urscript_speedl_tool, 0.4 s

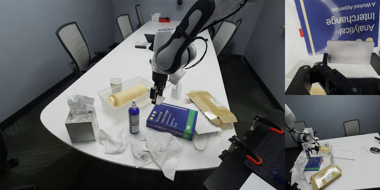R 86 486 654, -2 100 -1, -50 -2 -87, 76. Camera 614, 1 57 82, 100 -2 0

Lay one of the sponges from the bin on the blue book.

speedl(in_tool([0.053, 0.002, 0.125, 0.01, 0.00, 0.01]), a=5)
rq_move(88)
